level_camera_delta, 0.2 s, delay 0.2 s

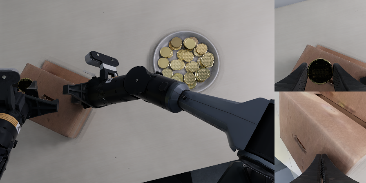R -157 653 121, -77 64 -1, 64 77 0, 0. L -245 546 126, -9 73 68, 99 12 1, 33. Camera 769, 0 98 21, 100 0 0

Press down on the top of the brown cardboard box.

L509516504533530506497
